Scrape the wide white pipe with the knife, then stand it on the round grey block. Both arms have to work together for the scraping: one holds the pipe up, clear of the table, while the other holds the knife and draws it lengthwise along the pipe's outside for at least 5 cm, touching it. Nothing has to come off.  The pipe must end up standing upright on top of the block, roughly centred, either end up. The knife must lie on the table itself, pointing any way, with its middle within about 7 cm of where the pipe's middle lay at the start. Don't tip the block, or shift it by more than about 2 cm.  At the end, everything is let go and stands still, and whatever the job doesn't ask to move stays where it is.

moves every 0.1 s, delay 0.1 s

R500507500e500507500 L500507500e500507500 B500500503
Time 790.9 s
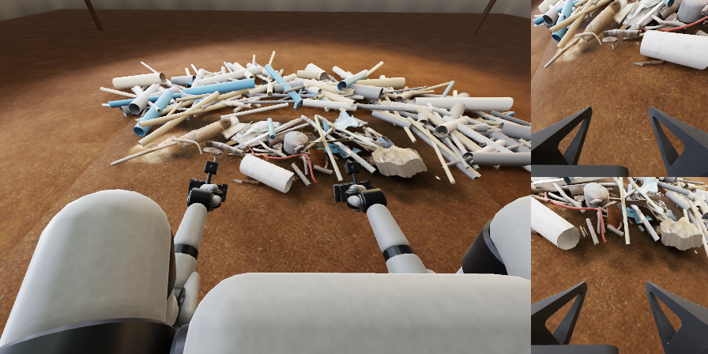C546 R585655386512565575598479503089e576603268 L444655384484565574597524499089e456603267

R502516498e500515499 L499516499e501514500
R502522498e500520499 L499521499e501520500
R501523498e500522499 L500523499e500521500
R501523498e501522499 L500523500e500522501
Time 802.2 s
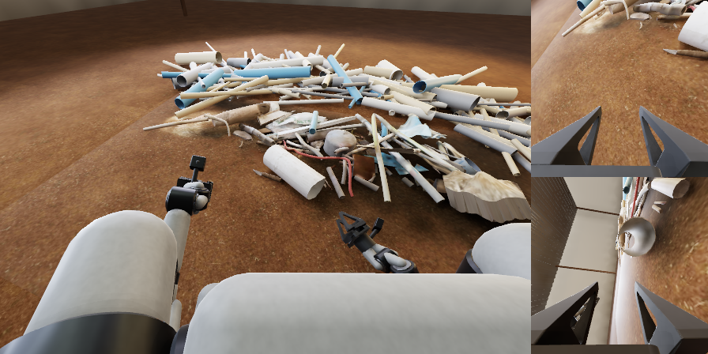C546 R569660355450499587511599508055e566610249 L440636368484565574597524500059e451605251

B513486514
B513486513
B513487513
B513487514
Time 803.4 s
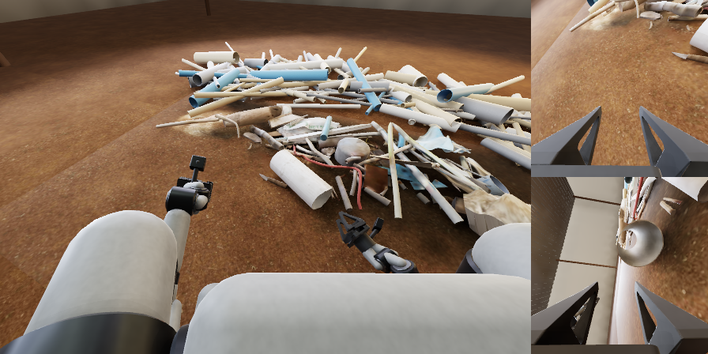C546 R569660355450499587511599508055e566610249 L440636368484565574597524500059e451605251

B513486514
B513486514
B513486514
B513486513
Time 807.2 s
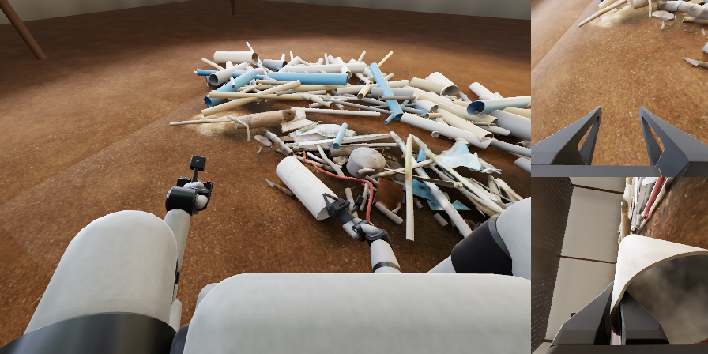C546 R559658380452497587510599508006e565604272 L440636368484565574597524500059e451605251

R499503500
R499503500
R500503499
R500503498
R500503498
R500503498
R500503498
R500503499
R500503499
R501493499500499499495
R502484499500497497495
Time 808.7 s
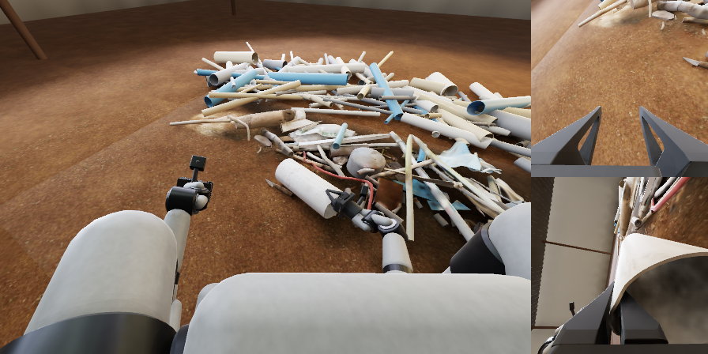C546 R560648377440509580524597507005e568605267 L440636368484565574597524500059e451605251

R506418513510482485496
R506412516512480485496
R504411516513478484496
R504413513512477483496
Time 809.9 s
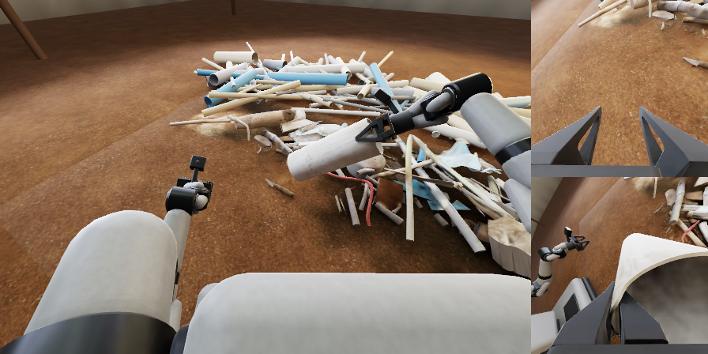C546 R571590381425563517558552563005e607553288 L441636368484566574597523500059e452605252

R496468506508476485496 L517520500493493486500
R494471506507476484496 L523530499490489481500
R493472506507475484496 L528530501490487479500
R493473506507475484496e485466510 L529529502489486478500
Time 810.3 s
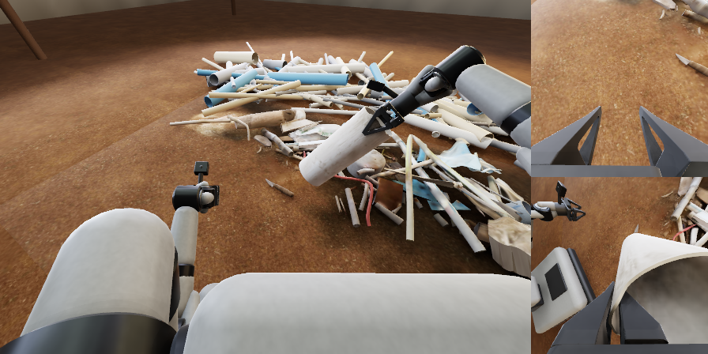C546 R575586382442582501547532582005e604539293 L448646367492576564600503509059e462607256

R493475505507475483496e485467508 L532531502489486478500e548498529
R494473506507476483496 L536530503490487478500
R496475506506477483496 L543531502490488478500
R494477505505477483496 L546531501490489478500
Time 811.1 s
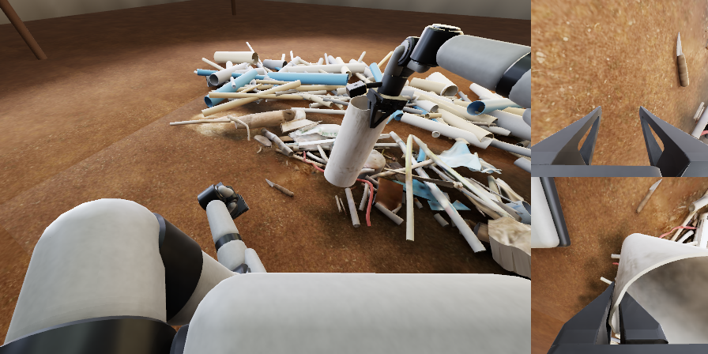C546 R580582383493599490502510600005e595523297 L476671365520589540580461546059e491601275

R491483505503496499496 L510501506500498497500
R490488503502497501496e495491500 L502501503
R490490502e495492500 L500501502
R489485503502498502496 L500501502
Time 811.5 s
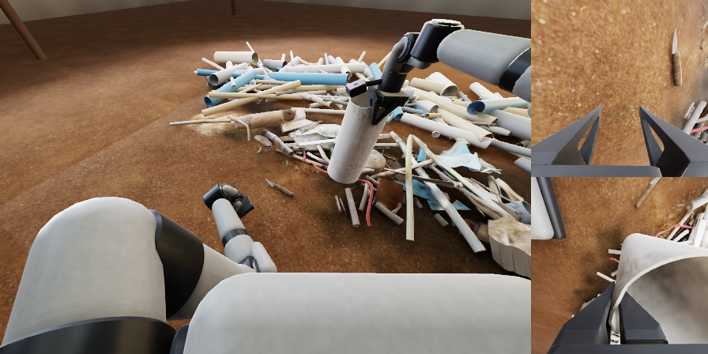C546 R581580384497600492498508600005e594521297 L480672366524588540577458548059e494599278

R489485503 L500501502
R492489502
R493495500
R496500499
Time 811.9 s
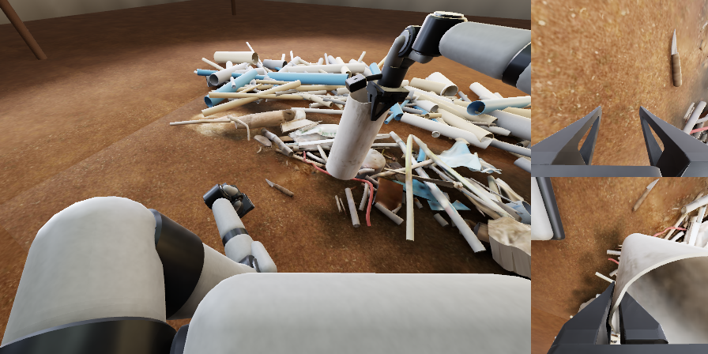C546 R579577385496600495497505600005e594520297 L480672366523588540577458548059e494599278

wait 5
B503496501
B505492502
B508488503
B510485503
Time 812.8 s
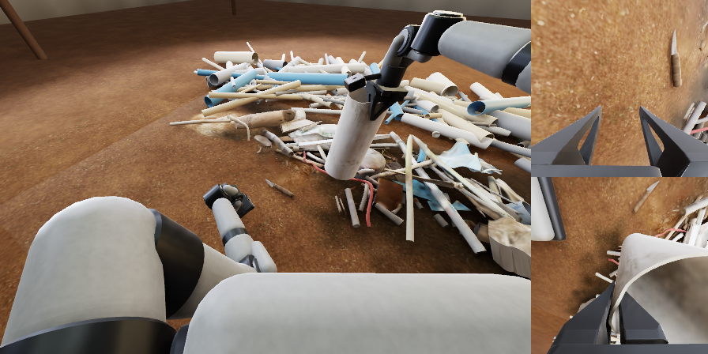C546 R578577385496600494496506600005e593520297 L480672366523588540577458548059e494599278

B511484504
B511484504
B511484504
B510485504
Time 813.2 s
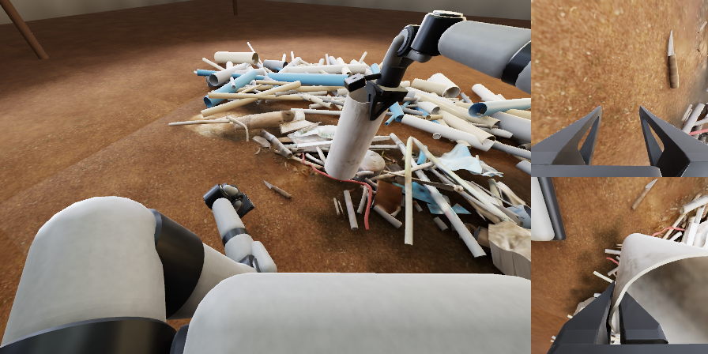C546 R578577385496600494496506600005e593520297 L480672366523588540577458548059e494599278

B510485504
B510485503
B510484503
B511484504
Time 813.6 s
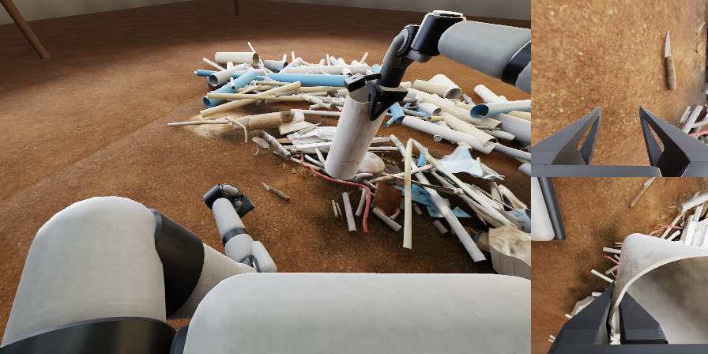C546 R578577385496600494496506600005e593520297 L480672366523588540577458548059e494599278

B511484504
B511484504
B511485504
B510485504
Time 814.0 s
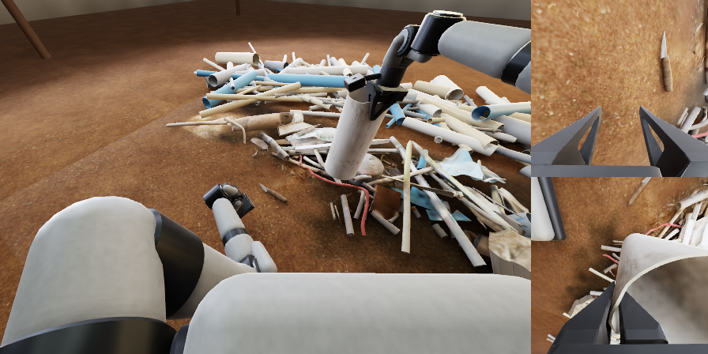C546 R578577385496600494496506600005e593520297 L480672366523588540577458548059e494599278

B510485503
B510484504
B511484504
B511484504
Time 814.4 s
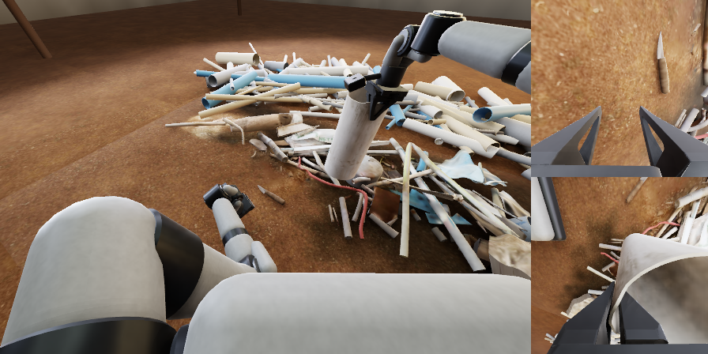C546 R578577385496600494496506600005e593520297 L480672366523588540577458548059e494599278

B511484504
B511484503
B510484503
B510485504
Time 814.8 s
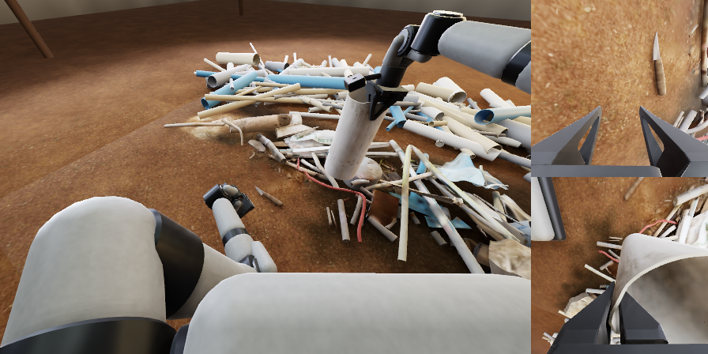C546 R578577385496600494496506600005e593520297 L480672366523588540577458548059e494599278

B510485504
B511485504
B511484504
B511484504
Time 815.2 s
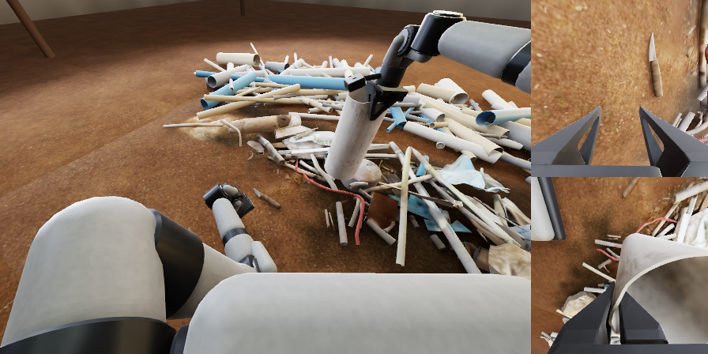C546 R578577385496600494496506600005e593520297 L480672366523588540577458548059e494599278

B510484504
B510484503
B510485503
B511485504
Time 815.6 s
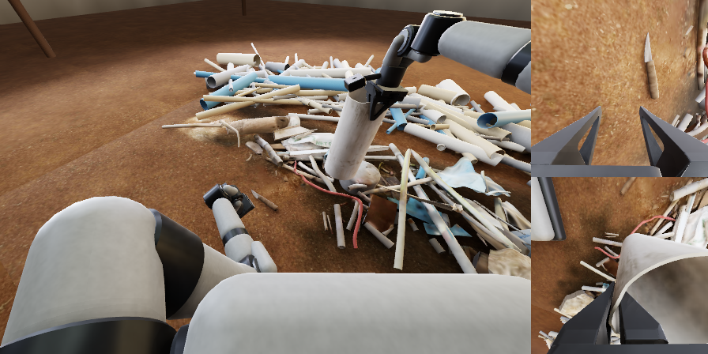C546 R578577385496600494496506600005e593520297 L480672366523588540577458548059e494599278

B511485504
B511484504
B511484504
B510484504
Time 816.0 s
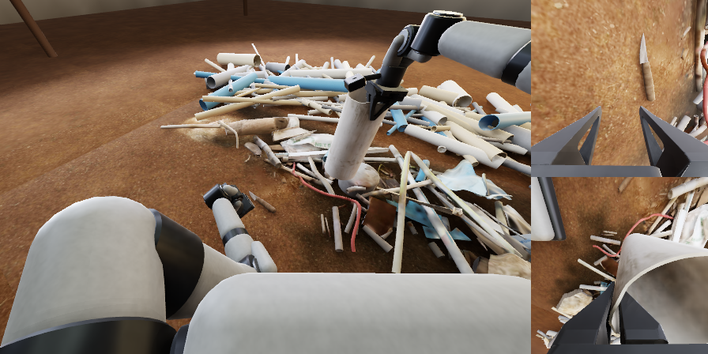C546 R578577385496600494496506600005e593520297 L480672366523588540577458548059e494599278

B510484504
B510484503
B510485503
B511485503
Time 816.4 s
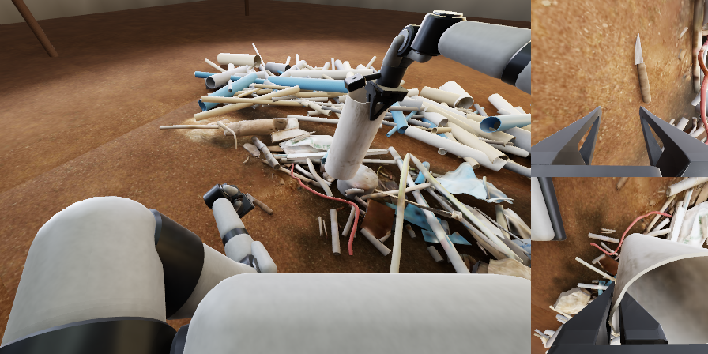C546 R578577385496600494496506600005e593520297 L480672366523588540577458548059e494599278

B511485504
B511484504
B510484504
B510484504
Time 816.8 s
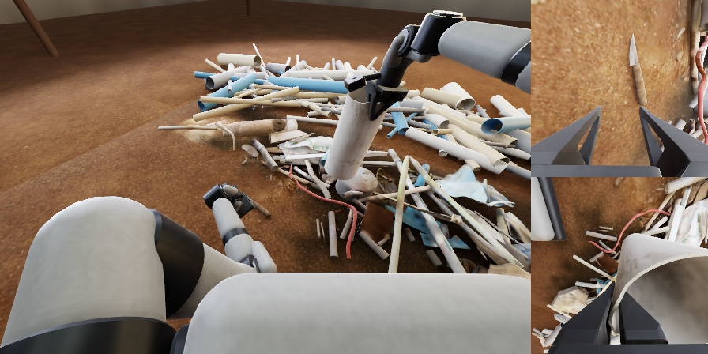C546 R578577385496600494496506600005e593520297 L480672366523588540577458548059e494599278

B510484504
B511485504
B511485504
B511485504
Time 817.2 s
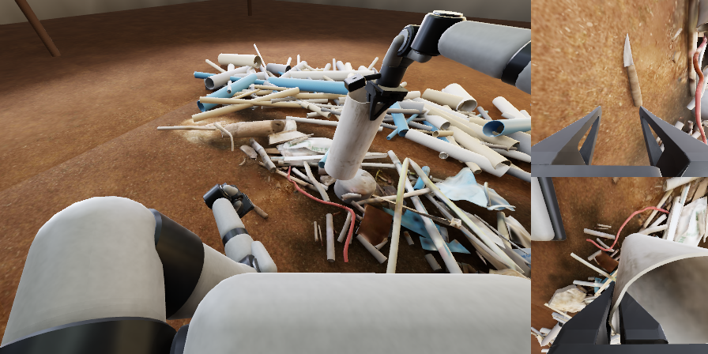C546 R578577385496600494496506600005e593520297 L480672366523588540577458548059e494599278

B510484503
B510484503
B510484504
B511484504
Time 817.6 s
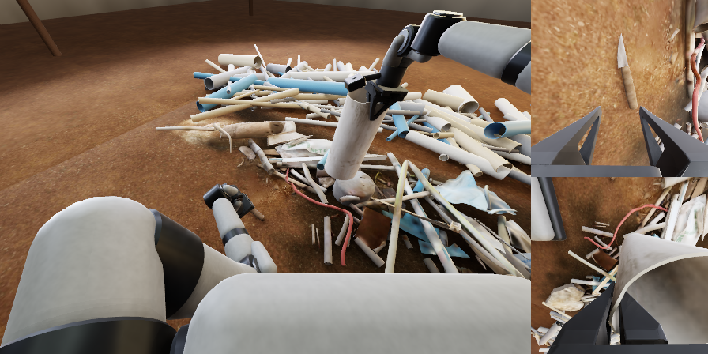C546 R578577385496600494496506600005e593520297 L480672366523588540577458548059e494599278

B511485504
B511485504
B510485504
B507488502
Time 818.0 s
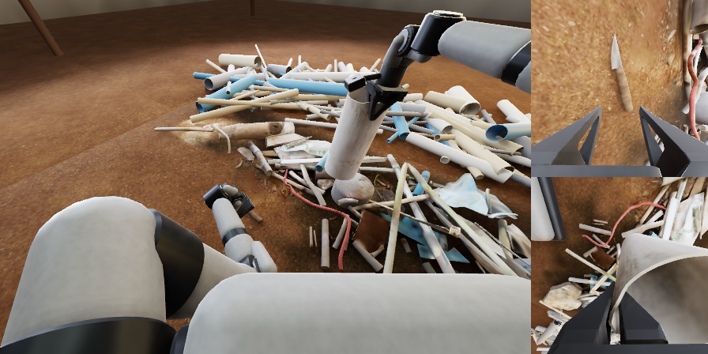C546 R578577385496600494496506600005e593520296 L480672366523588540577458548059e494599278

B504492501
hold
hold
hold
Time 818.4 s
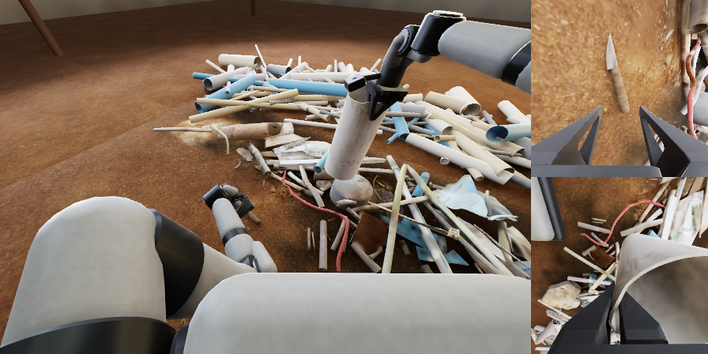C546 R578577385496600494496506600005e593520297 L480672366523588540577458548059e494599278

hold
L502506502500499500500
L503511504500497500500
L506519507500494500488
L507525510500492500488
L509524510500493500487
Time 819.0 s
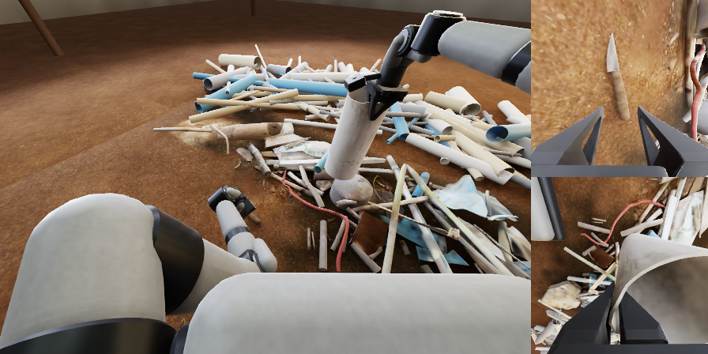C546 R578577385496600494496506600005e593520297 L481678369521588542574457552050e494597281

L507520511500495500493
L505514509500497500494
L500509507
L494507504500499501491
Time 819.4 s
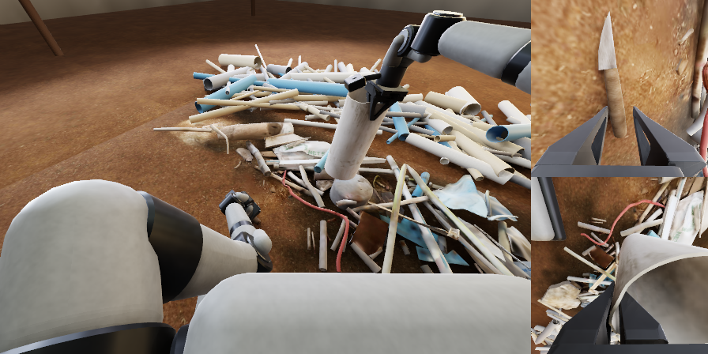C546 R578577385496600494496506600005e593520297 L486686372519588543570457557038e491593287

L495506501500499501492
L496503501500499500466
L498502500500499500470e501497503
L497502499500500500476
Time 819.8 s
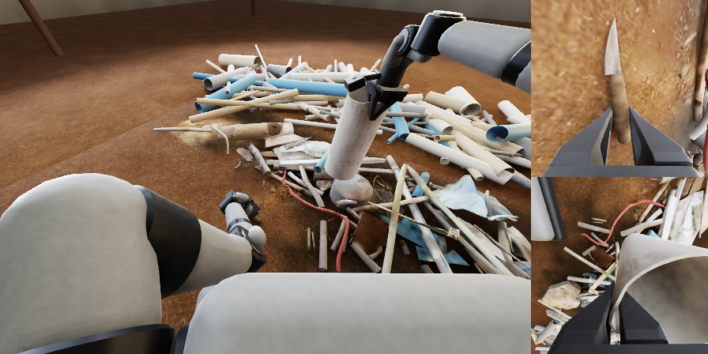C546 R578577385496600494496506600005e593520297 L485687373518588543570457557025e489591289

L497502499500500501476
L498502499500500500476
L498502499
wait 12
L500493500501503502490
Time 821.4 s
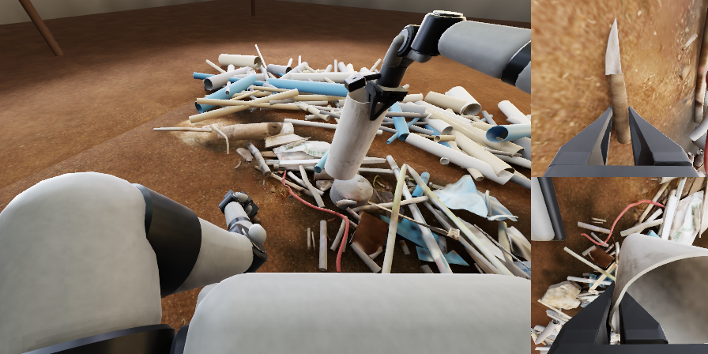C546 R578577385496600494496506600005e593520297 L485687373518588544570457557025e490591289

L499485500502507504490
L510475500504514507490
L524470499505520509490
L531472498506522511490
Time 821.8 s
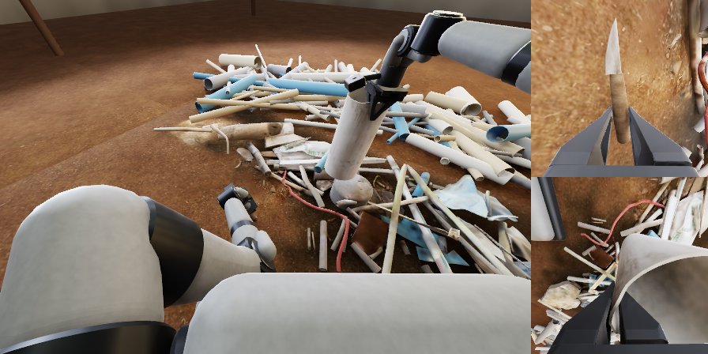C546 R578577385496600494496506600005e593520297 L484678374515588545582463544025e494595283

L529478495506523512490
L529483494505524513490
L526484494505524515490
L529482497506525514490
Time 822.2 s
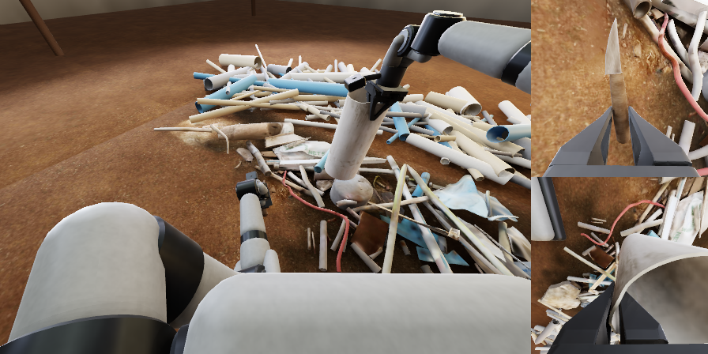C546 R578577385496600494496506600005e593520297 L498667374516587547597477509025e494601274

L530479499507526514490
L528480499507525515490
L528475503508525515490
L529475504508525514490
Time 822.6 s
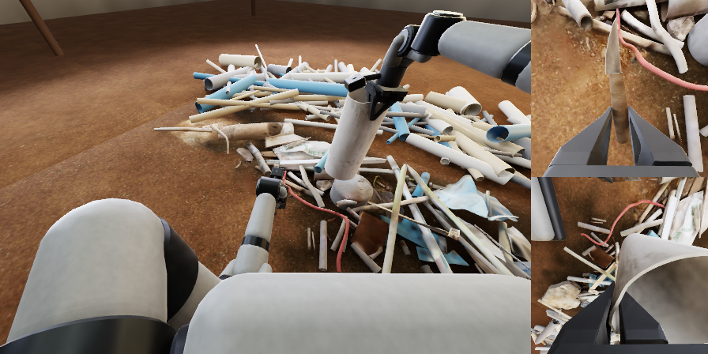C546 R578577385496600494496506600005e593520297 L512659372516586549596498471025e486603272

L530476504507524514490
L531479504507524514490
L535481503507524514490
L536484503507524514490
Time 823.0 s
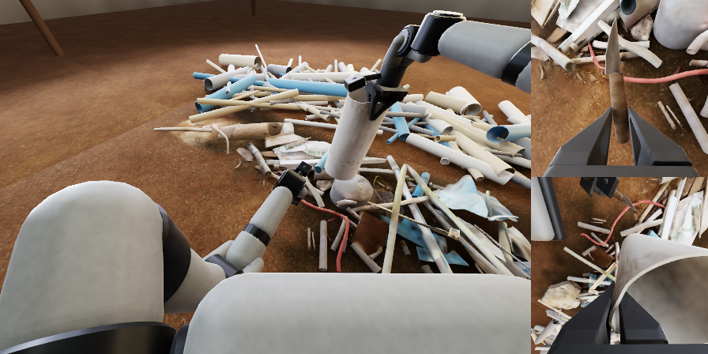C546 R578577385496600494496506600005e593520297 L527650373518584551578519440025e479598279

L539485503507525514490
L542484505508525514490
L543483506509525514490
L542483505508523512490
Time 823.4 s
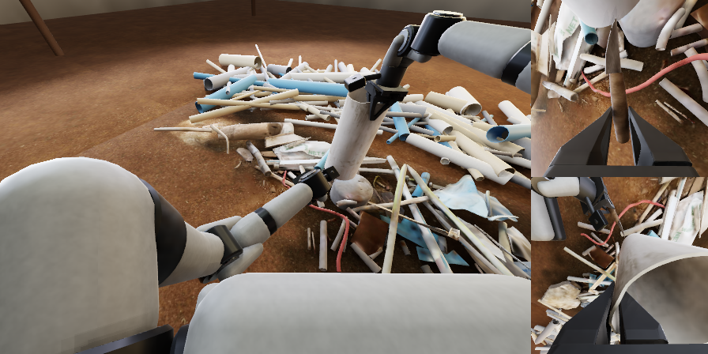C546 R578577385496600494496506600005e593520297 L542646373519584552546539420025e478589290

L539482505507520510490
L526487504505514507490
L518492502503509504490
L509497501501504502490
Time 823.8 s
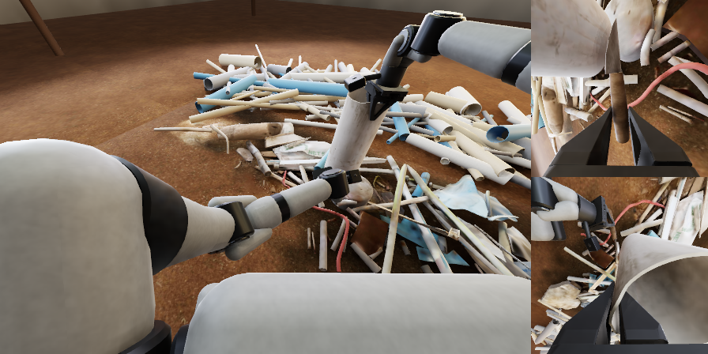C546 R578577385496600494496506600005e593520297 L555641374521582553520549415025e483580296

L505499500
L504498500
L504499500
L504499499
L504499499
L503499499
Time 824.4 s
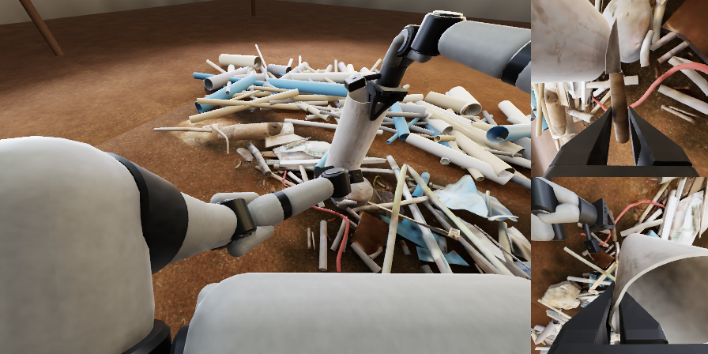C546 R578577385496600494496506600005e593520297 L556640374521582553518550415025e484579297

L502500500
hold
hold
hold
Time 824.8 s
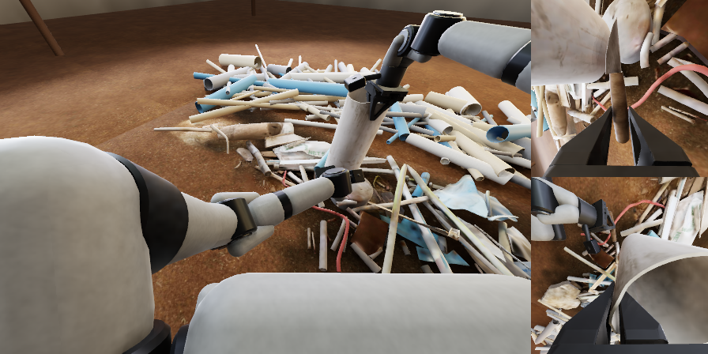C546 R578577385496600494496506600005e593520297 L557640374521582553518550415025e485578297

hold
L503503503
L507504506499500499490
L506499510
L502494513
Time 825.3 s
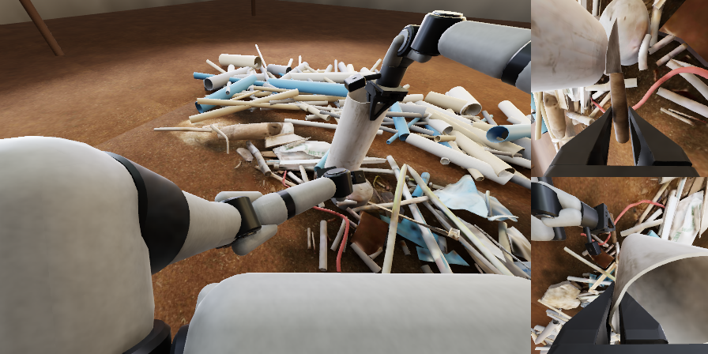C546 R578577385496600494496506600005e593520297 L558641375522583552517549414025e487577298

L499489511
L499485509
L499479507
L499473506
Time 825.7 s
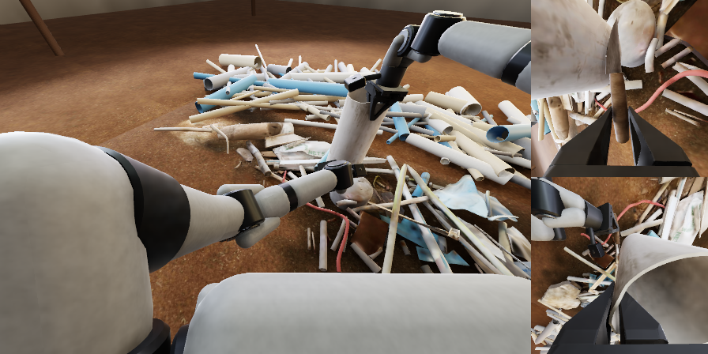C546 R578577385496600494496506600005e593520297 L559637379522583552517549414025e488574300

L499471504
L497472503
L495473503
L497471503
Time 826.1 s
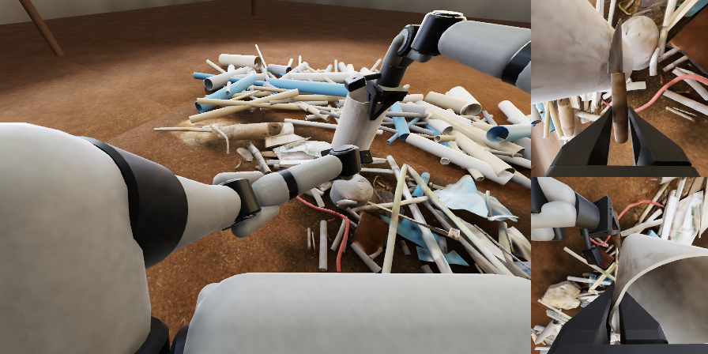C546 R578577385496600494496506600005e593520297 L560624380523582552518549414024e486570302

L497472503
L497473502
L497479501
L497485501
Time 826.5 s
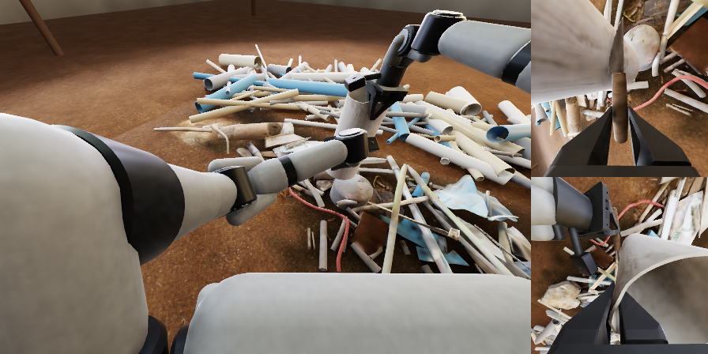C546 R578576385496600494496506600005e593519297 L560613381523582552517549415024e485565305

L497494500
L496499500
L496502500
L497502500
